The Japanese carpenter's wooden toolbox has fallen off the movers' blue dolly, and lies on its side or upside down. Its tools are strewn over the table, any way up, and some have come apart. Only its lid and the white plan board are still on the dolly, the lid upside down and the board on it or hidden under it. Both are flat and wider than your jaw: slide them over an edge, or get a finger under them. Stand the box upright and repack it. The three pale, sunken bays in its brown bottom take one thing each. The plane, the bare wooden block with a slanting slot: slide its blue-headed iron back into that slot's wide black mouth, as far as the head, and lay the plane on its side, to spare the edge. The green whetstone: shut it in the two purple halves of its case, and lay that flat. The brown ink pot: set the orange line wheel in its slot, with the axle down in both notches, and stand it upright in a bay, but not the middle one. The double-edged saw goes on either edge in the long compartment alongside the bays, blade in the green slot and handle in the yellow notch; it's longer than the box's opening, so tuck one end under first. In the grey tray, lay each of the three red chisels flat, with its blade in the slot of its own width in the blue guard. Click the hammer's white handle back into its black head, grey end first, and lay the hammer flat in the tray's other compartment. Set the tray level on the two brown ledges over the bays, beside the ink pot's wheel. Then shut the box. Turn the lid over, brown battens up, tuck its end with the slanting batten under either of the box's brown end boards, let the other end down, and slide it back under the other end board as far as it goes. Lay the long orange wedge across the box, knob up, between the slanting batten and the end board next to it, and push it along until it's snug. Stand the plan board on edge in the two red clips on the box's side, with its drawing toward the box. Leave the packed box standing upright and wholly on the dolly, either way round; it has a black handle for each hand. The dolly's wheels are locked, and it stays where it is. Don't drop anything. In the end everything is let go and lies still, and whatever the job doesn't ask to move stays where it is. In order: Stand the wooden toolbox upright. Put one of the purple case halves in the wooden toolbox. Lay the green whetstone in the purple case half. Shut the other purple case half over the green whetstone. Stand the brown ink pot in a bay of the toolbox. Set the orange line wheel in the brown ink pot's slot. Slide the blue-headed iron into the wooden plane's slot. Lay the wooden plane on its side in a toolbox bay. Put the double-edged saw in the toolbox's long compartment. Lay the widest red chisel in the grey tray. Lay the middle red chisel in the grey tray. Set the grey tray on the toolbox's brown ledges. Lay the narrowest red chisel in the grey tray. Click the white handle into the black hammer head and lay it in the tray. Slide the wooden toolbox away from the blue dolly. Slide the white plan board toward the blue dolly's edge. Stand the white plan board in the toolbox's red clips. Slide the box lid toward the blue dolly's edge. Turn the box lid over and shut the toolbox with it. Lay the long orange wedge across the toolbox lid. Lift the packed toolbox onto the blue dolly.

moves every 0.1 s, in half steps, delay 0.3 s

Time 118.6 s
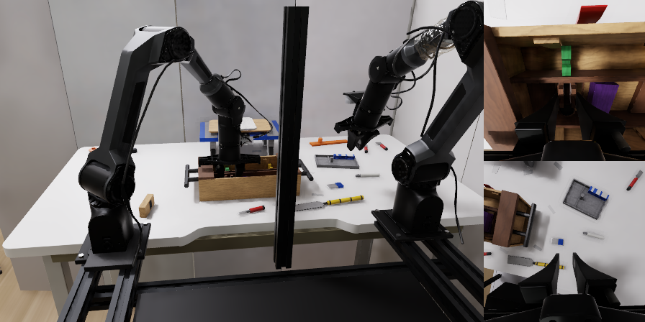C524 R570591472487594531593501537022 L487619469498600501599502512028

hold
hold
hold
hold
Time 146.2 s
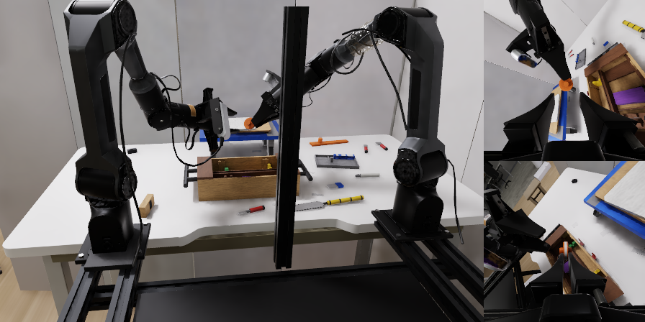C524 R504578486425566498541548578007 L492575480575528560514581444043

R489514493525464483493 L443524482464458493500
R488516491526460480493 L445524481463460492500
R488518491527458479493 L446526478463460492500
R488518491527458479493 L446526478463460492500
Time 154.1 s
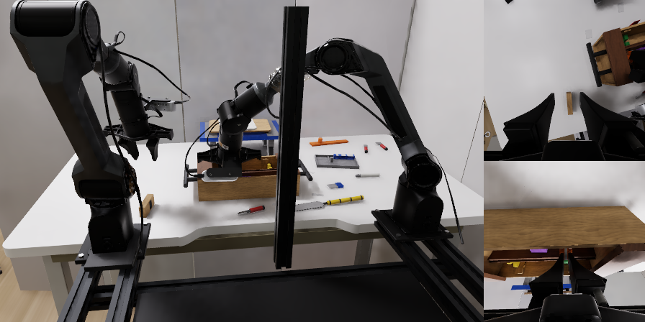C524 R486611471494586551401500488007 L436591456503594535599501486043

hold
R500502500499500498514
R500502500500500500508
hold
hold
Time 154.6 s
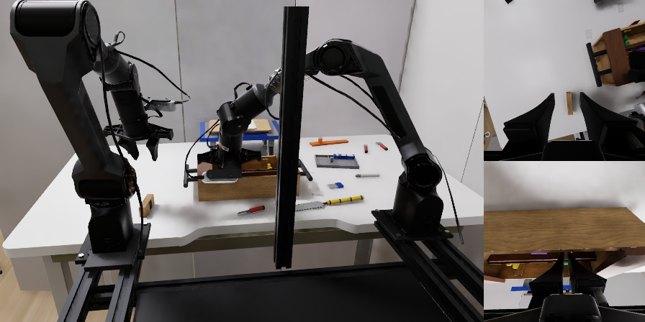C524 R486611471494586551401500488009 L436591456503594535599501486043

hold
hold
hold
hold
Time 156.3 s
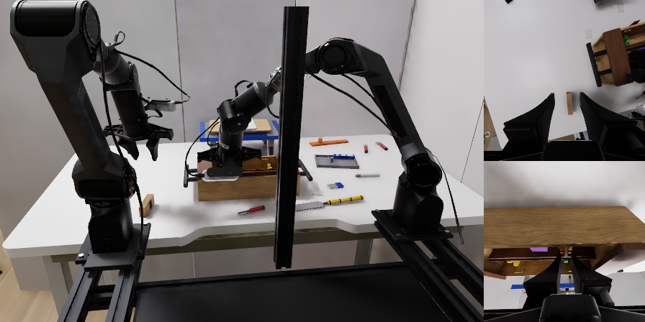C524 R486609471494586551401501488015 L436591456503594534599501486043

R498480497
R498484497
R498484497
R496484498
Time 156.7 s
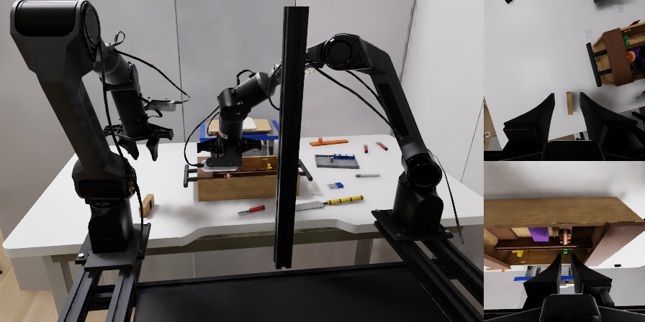C524 R486604472494586551401501488015 L436591456503594534599501486043

R496486498
R496492498
hold
hold
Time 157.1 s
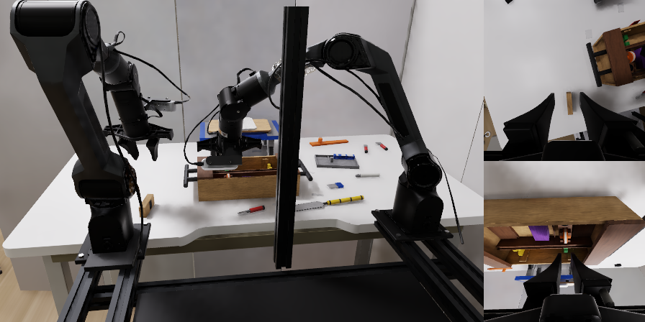C524 R486603472494586551401500489015 L436591456503594534599501486043

hold
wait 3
R515498503497508499525 L501504497498506501540
R531494505494516501525 L500506496498514504540
R552492507491526505513 L499510491494524506530
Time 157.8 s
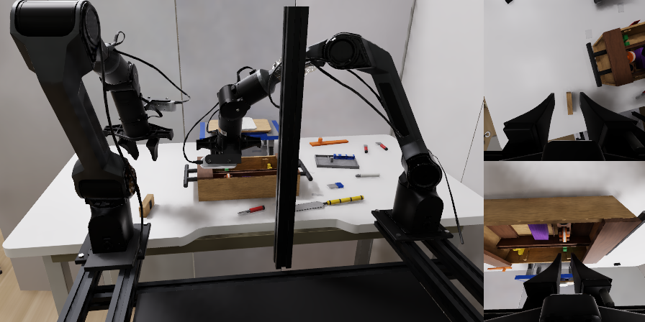C524 R486602471494586551401500489015 L436591456503594534599501486043

R569492507488532507500 L500514488493532508510
R586494508485540506500 L500516484492538509500
R594494506483546507500 L500518484492544509500
R569500504489534504500 L499514487492530507500
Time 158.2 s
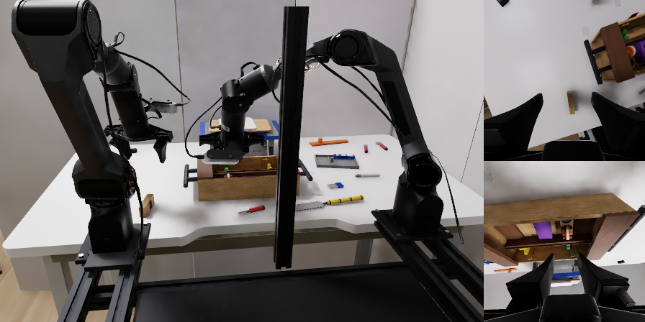C524 R489599471496587549400497496040 L436592456504594533597503478086

R570498501487534505500 L500514484492532507500
R580498502485538506500 L501516481492534507500
R564500500489530504500 L500514484493528504500
R570498501487534505500 L502516483491532505500
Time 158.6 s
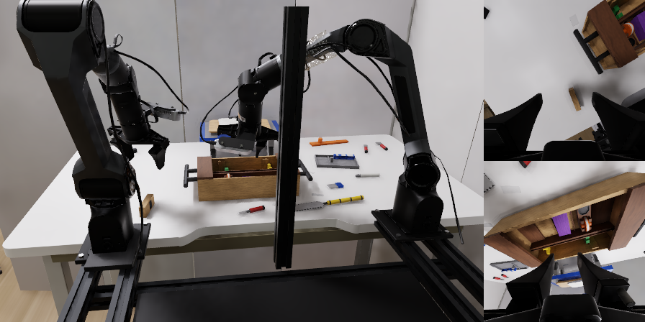C524 R501597473501590543402493517040 L436594454506596529590507457087

R580496502487538505500 L500518479491536508500
R564500500489530504500 L501516481491528505500
R570504501487534505500 L501516481491532508500
R579506500485538506500 L501520478489538509500
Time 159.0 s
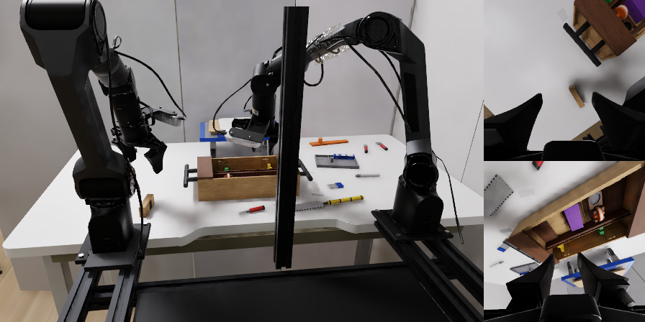C524 R511594473504593537406491534040 L436595453508596525581509442087

R562506499489530504500 L501516481492530507500
R566516499487534505500 L501516481491534508500
R576524500486538508500 L500518479489540509500
R560524500490530506500 L500516479491532508500
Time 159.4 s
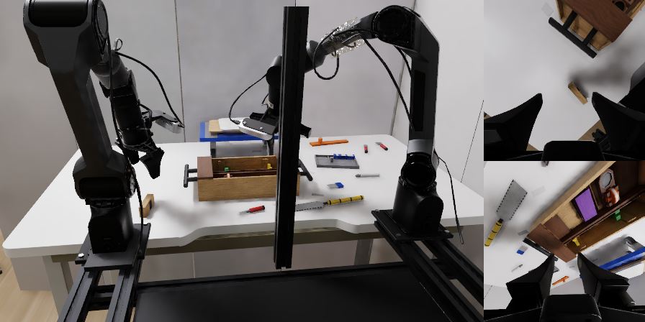C524 R522593474506595530415490551040 L437597452509597521569509428087

R560530500488532507500 L499514482492534509500
R563534501489534509500 L499514482492536509500
R554532501491530508500 L499514482492532507500
R558534501489532509500 L498514480491534508500
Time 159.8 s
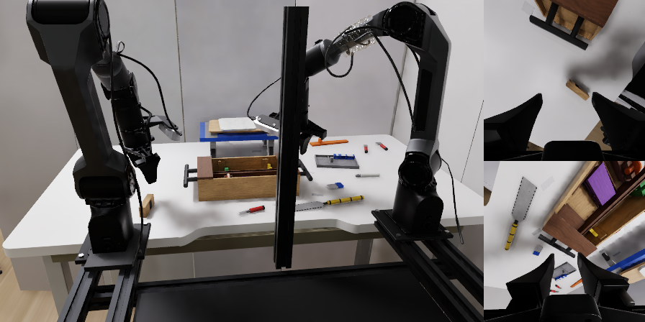C524 R533594474509597523425492566040 L437599450508598516555509417087

R566538501487536510500 L499516478492538509500
R556534500489530509500 L498514480491532508500
R560534500489530509500 L499516478491536508500
R564536500489532509500 L498518476489538509500
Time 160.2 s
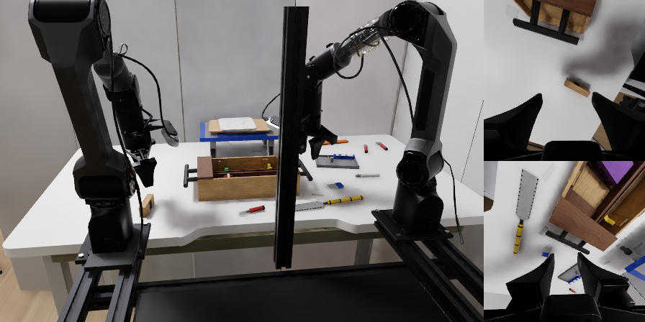C524 R542599475509598515438493578040 L437601449507599513539509408087

R556532500491528508500 L499516478491534508500
R550532499492526507500 L499516478491530508500
R546528499492524507500 L499514478491528508500
R543528498492522507500 L497514479491526508500
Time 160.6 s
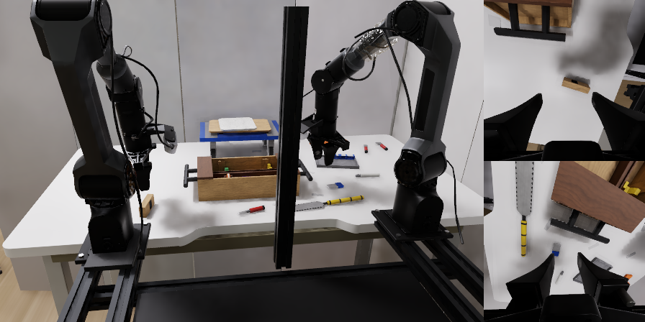C524 R552603475506600508454496589040 L437603448505599509521508403087

R538526499493518504500 L497512479492522507500
R526520497495512503500 L498510480493516504500
R522520494495510503500 L498510480493514504500
R521522492495510503500 L497510483493512504500
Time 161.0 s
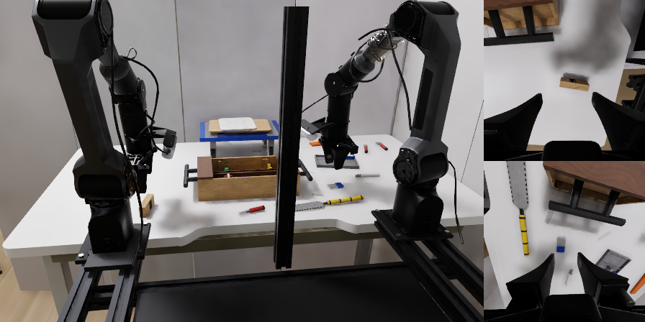C524 R559606476503600503466498594040 L437604447503600506507506400087

R521522492494510501500 L496510481493512504500
R519522493494510501500 L496510481493512504500
R519522493494510501500 L497510483493512504500
R521522492494510501500 L497510483493512504500
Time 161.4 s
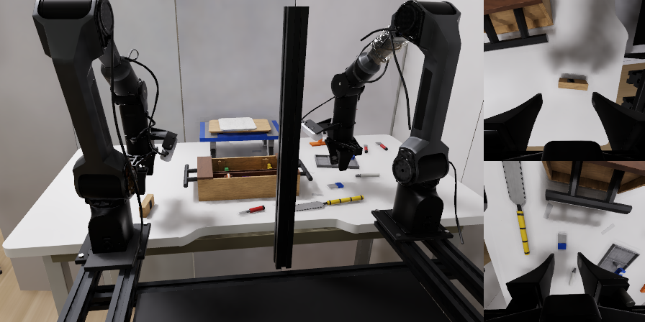C524 R562607476502600502472499596040 L437604446502600505501505400087

R517520493494508501500 L497508483495510503500
R512518493496504500500 L498506485495508503500
R507518492 L498506485495506503500
R507516492 L496506486495504503500
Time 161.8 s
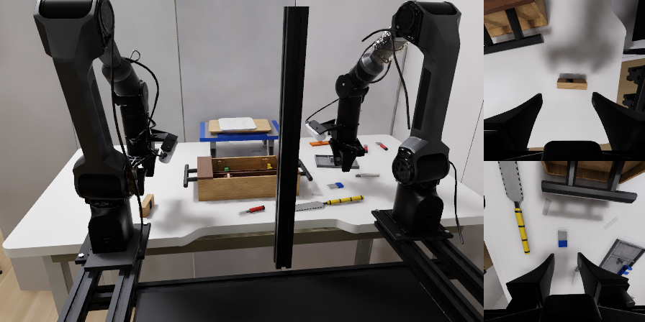C524 R565608477501600501476500597040 L437605446502600504497504400087

R507516492 L496506486
R507516492 L497506488
R503512494 L499504491
R502506496 L499502494
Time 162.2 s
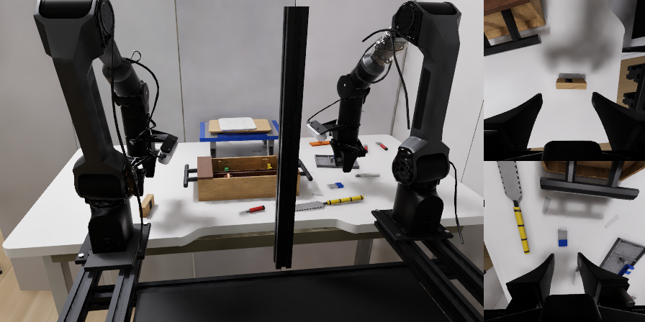C524 R565609477500600500477500597040 L437605445501600503494503400087

hold
hold
hold
hold
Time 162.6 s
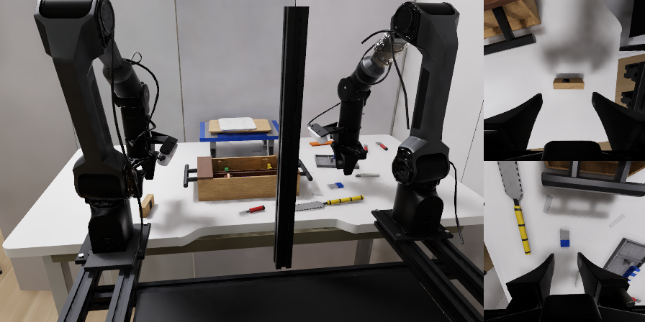C524 R566610476501600499477501597040 L437606444500600502493502400087

R496518498 L501516497
R495530496 L504530495
R494536497498498501500 L503536498503502501500
R496524500 L505524509506502499500
R497518502 L503520512508500498500
R498516501 L503518512506500499500
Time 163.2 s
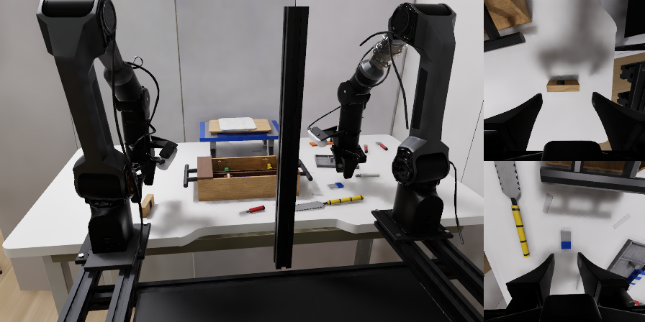C524 R566613475500600498477502597040 L437609441500600498493498400087

R498518501 L502518511
R500518500 L502518511
R500516500 L502518511506498499500
R500516500 L502518511506498499500
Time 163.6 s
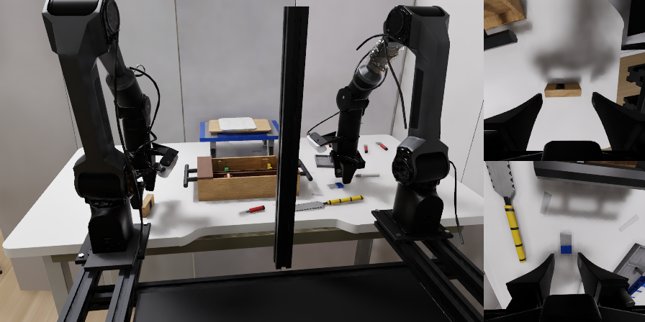C524 R566617475500600498477502597040 L437613441500600499492499400087

R500514500 L502514511
R500508500 L502508511
L502504511
L502502511
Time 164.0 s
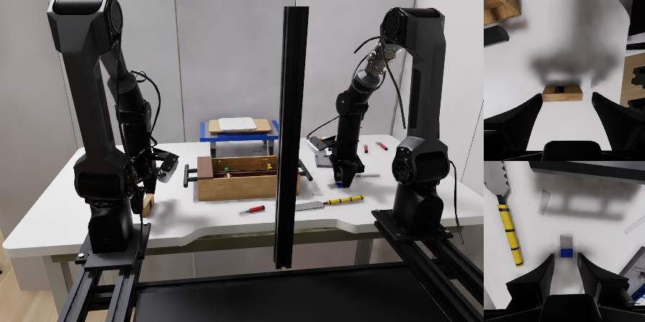C524 R566620475500600498477502597040 L437616441500600499492499400087

L501500509
L502500508
L502500503
hold
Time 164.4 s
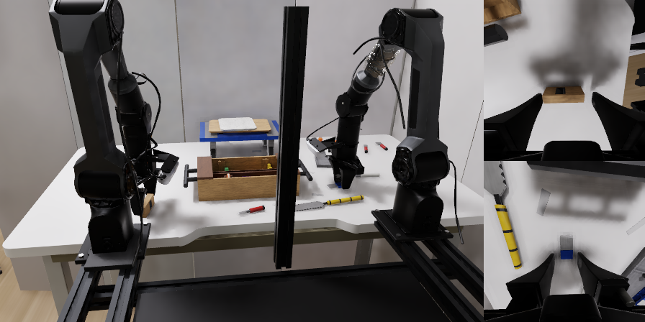C524 R566620475500600498477502597040 L438616442500600500492500400087

hold
R500500500502500499460 L500500500500500500460
R500500500502500499460 L501500502500500500460
R500500500500502500475 L501500502500500500460
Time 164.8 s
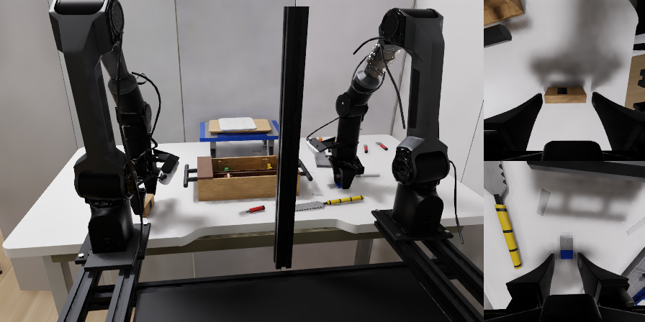C524 R566620475500600498477502597040 L438617442500600501492501400087

R501500502500502500480 L500500500500500500460
R501500502500500500480 L498500501500500500460
R500500500500500500480 L498500501500500500460
R498500501
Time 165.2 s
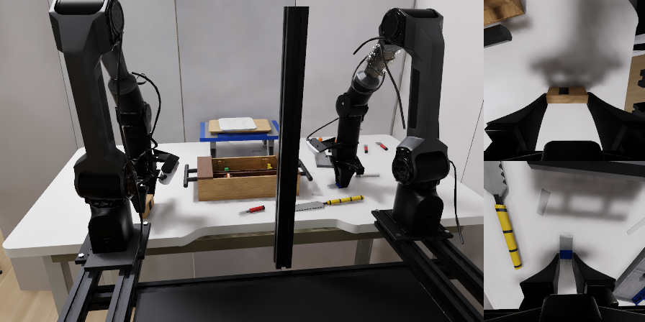C524 R566621475500600498477502597020 L438617442500600501492501400068

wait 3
R498478501 L501484502
R496456500502498499490 L501470502
R482434506509490499490 L511450507502498496490
R469420511516482500490 L521436509501498490490
R455420514525472499490 L544434516501496481490
R446420515531466501490 L561436522501494474490
